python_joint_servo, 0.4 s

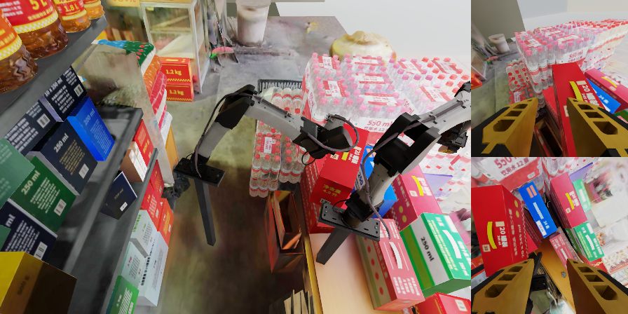R joints -41 82 90 -82 -9 -30, 231 -476 650, 31 -5 -95, -17 -99 0, 45. L joints -81 118 93 -24 -60 -41, 223 -156 593, 91 -18 -36, -21 -98 -5, 40. Camera -547 -77 1250, 61 24 -75, 37 -93 0
right.servo_j([-0.724, 1.439, 1.577, -1.440, -0.161, -0.522])
right.gripper.move(0.045)
left.servo_j([-1.410, 2.060, 1.627, -0.411, -1.055, -0.724])
left.gripper.move(0.040)

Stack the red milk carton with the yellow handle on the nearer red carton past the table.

left.servo_j([-1.409, 2.046, 1.624, -0.406, -0.998, -0.718])
